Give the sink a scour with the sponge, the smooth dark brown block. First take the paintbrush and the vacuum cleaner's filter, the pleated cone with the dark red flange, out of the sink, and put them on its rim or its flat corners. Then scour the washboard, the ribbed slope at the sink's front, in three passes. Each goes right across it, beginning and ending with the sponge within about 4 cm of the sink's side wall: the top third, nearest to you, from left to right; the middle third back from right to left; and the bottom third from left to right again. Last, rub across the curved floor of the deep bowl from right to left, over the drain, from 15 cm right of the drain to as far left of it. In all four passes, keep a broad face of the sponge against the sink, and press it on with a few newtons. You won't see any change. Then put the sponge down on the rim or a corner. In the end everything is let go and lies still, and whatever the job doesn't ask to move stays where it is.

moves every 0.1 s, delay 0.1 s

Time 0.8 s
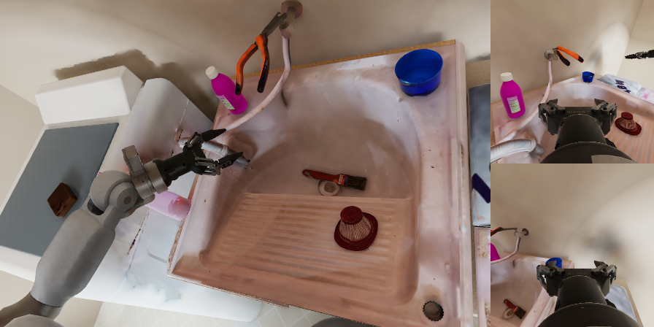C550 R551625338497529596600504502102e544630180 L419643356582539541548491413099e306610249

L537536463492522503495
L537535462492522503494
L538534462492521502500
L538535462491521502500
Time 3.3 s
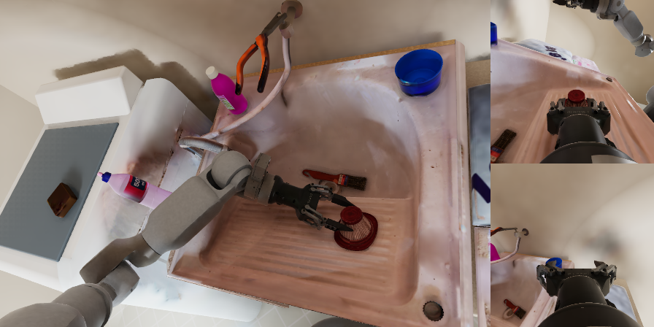C550 R551625338497529596600504502102e544630180 L469683311582544462476466409056e340633283

L500501499500500500460
L500501499500500500460
L500500499500500500460
hold
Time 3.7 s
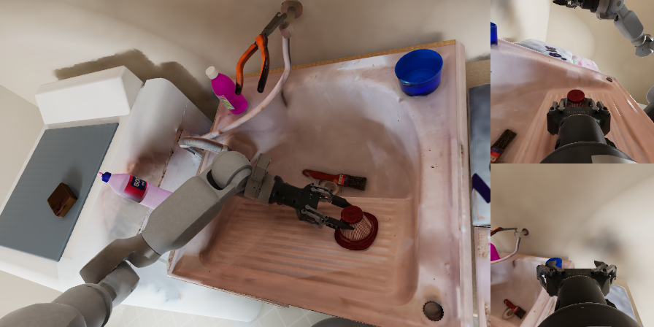C550 R551625338497529596600504502102e544630180 L469683311582543463476467409051e340633283

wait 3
L497487503
L494473507501501500490
L509457505506502496490
L525450500510503493490
L539454489509504493490
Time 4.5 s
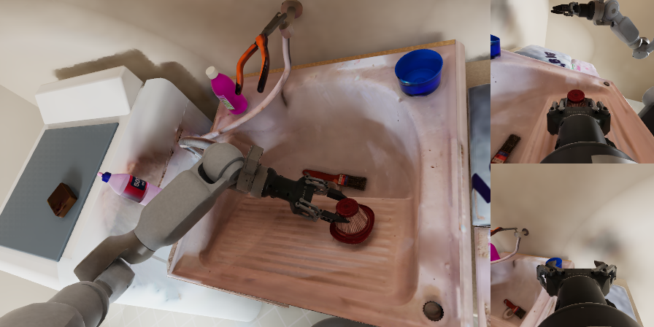C550 R551625338497529596600504502102e544630180 L470672312582544463474471408051e339631285

L545460487509503494490
L550469482509503495490
L552476480509503495490
L550485480509503495490e529506512
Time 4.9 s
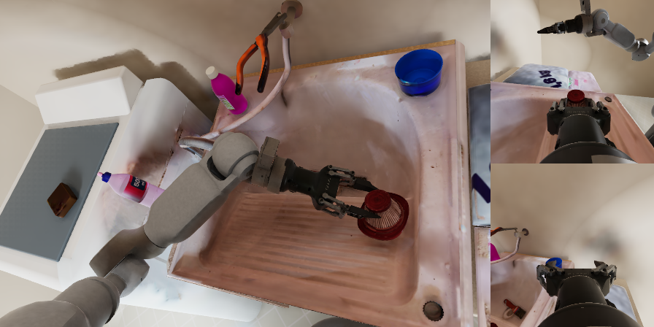C550 R551625338497529596600504502102e544630180 L489659307584542466469485406051e347634288

L547494482509502495490e527504511
L537497486508502496490
L529495488507501497490
L515496497504500499490
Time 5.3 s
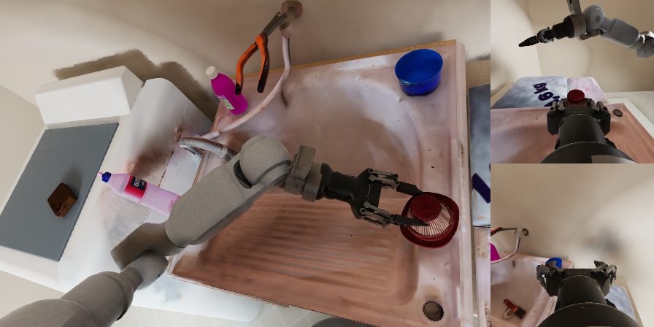C550 R551625338497529596600504502102e544630180 L506657300585542469466498406051e358636292

L505496497
L500498502
L500498501
L501498501
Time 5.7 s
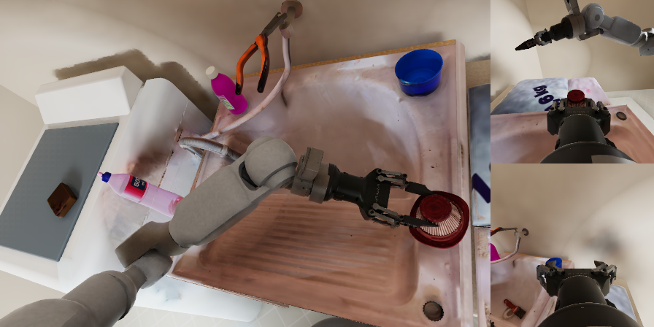C550 R551625338497529596600504502102e544630180 L508656299585542469466501406051e360637292

L501499501
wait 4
L501511499502500504490
L501522499503500508490
L501522498502500505490
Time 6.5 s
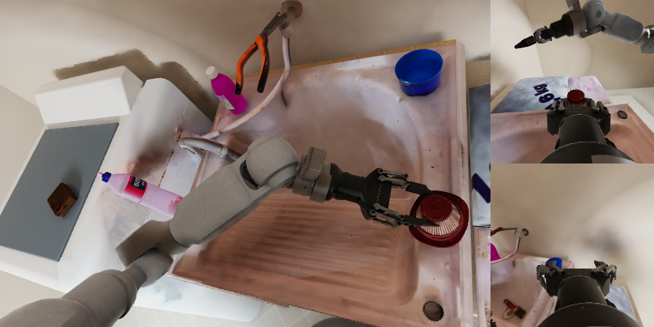C550 R551625338497529596600504502102e544630180 L509659299584545470466501406051e360636293

L500518500
L499512500500500501534
L499506500500500501534e498497503
L500503500500500501530
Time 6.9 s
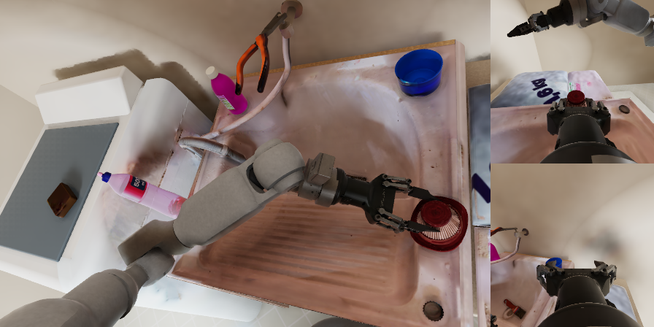C550 R551625338497529596600504502102e544630180 L509664299583548470466501406063e361636293

L499502501500500500512
L499502501
L499502500
L499502500
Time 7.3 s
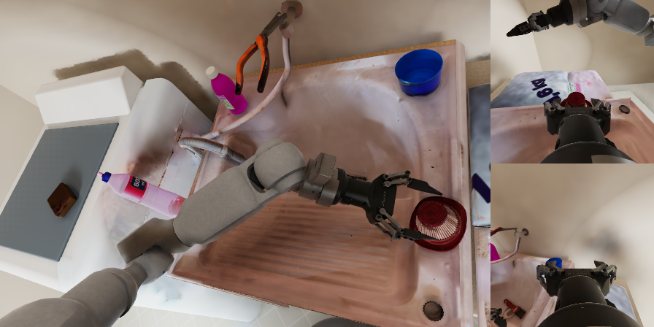C550 R551625338497529596600504502102e544630180 L509664299582548470466501406084e361635294

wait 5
L490488504
L479476508
L477484524506496502500
L480500534512493504500
L479516541511495505500
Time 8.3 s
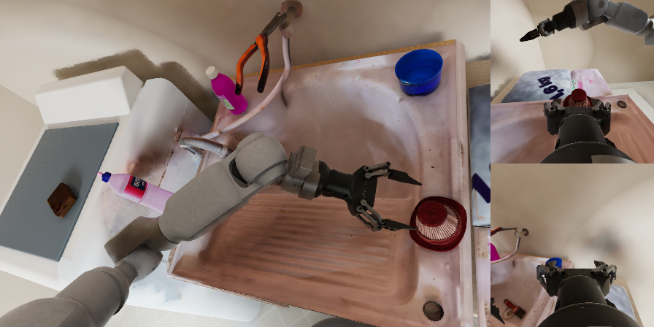C550 R551625338497529596600504502102e544630180 L501661306582552476469505405084e355632295

L479522546509497504500e487483511
L477531550507497505496e490484511
L476534548506498506500
L476535546505498507494
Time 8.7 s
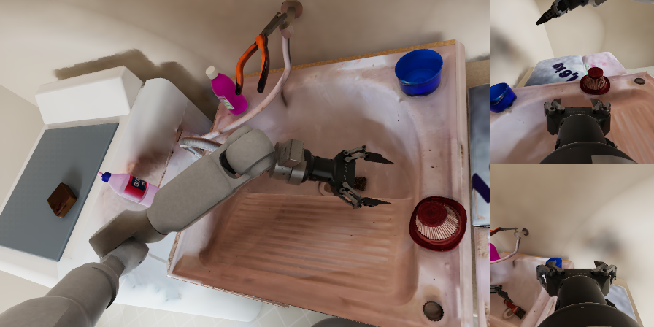C550 R551625338497529596600504502102e544630180 L492670324579559487473515405082e349627298

L475536546505498507500
L473538544505499508494
L471540543505500509500
L470541539505500510494
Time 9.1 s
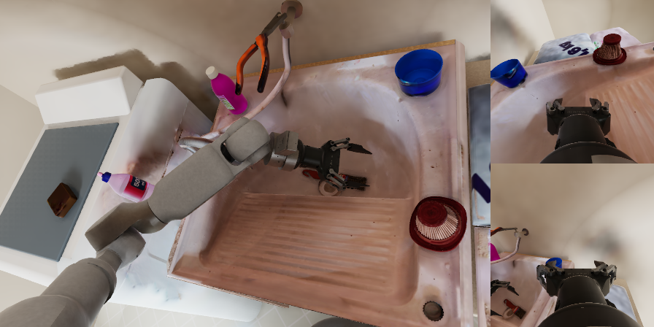C550 R551625338497529596600504502102e544630180 L482685341573568492472519406076e350624301

L469542536505500512500
L467543529504502514493
L465543526504502516495
L464541520503502520500
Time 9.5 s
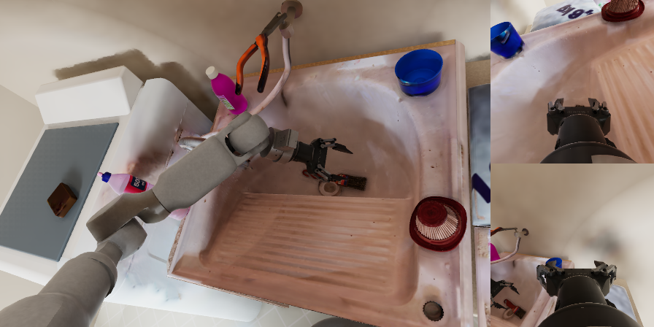C550 R551625338497529596600504502102e544630180 L468703354559581496467520408069e353621305

L465538514502503523500
L475528513501503521500
L480521512500501519500
L490510509500500511500
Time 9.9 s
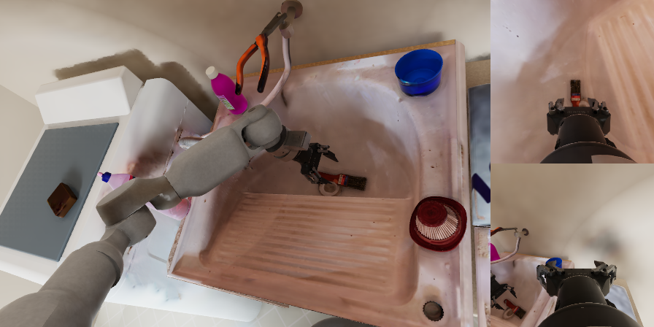C550 R551625338497529596600504502102e544630180 L455717360532595496458511410067e362618311

L497502504500500503500
L498500502
hold
hold
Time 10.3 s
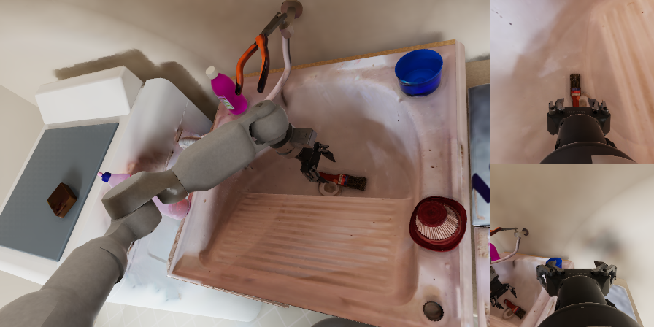C550 R551625338497529596600504502102e544630180 L453719361526596496457508410067e366617313

hold
L505512499
L510525498
L509532496
L505530498
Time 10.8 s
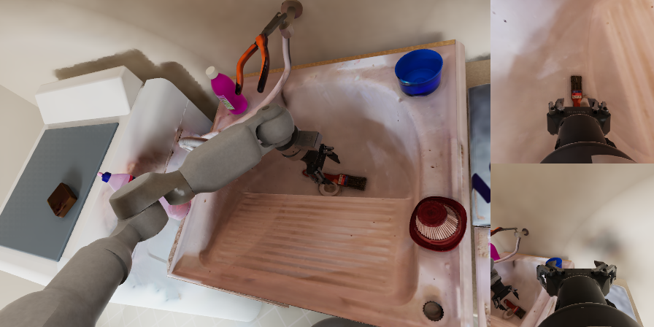C550 R551625338497529596600504502102e544630180 L456725361527596496457509410067e370619312

L503523500
L503518499
L501510500500499500460
L500504500500499500460
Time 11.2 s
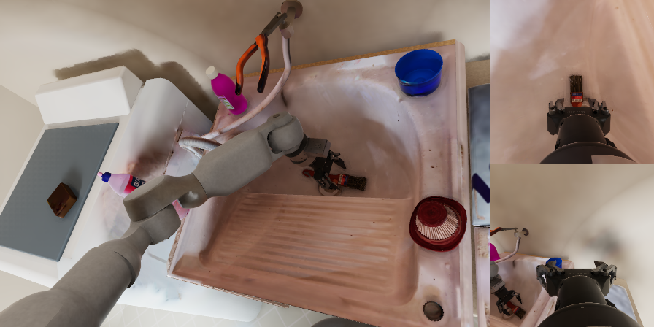C550 R551625338497529596600504502102e544630180 L458733361527596496457508410062e375622311

L500501500500500500460
L500500500500500500462
L500500500500500500462
L500500500500500500462
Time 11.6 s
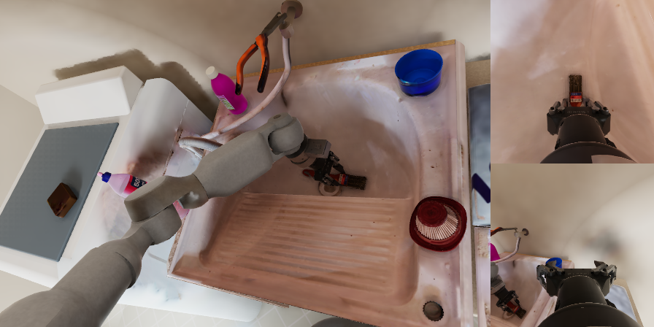C550 R551625338497529596600504502102e544630180 L458733361527596496457508410039e375622311

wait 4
L499485499501500500490
L497470499502501500490
L495453498508506499490
L495445496514511499490
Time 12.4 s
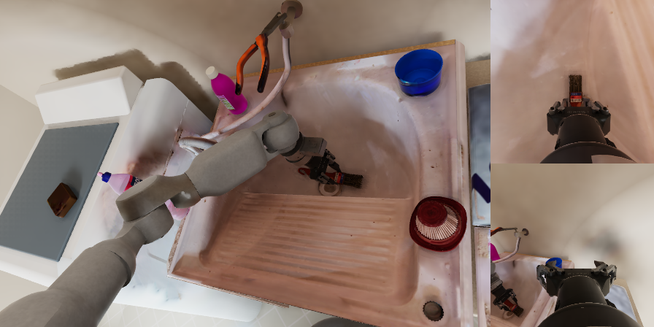C550 R551625338497529596600504502102e544630180 L455726361525597499457510410039e369619311

L491441489513513498490
L490439484511513498490
L482440485509513499490
L480442482507514499490
